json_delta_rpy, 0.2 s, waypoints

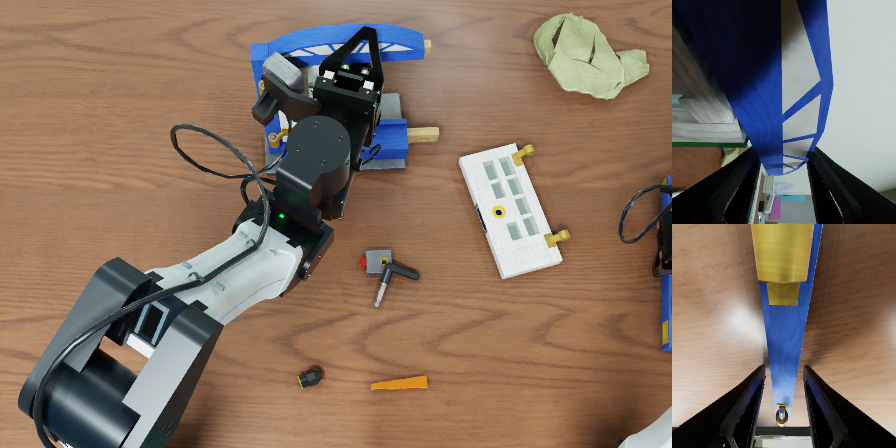R 292 -411 17, -17 2 -99, -15 -99 0, 38. L 473 4 251, 96 -29 1, -1 0 100, 43. Camera 34 36 901, 34 0 -94, 0 -100 0

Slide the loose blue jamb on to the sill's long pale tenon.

{"right": {"position": {"x": -0.1, "y": 0.0, "z": -0.1}, "grip": 0.41}, "left": {"position": {"x": 0.0, "y": 0.0, "z": 0.1}, "rotation": {"roll": -0.1, "pitch": 0.0, "yaw": 0.0}, "grip": 0.00}}
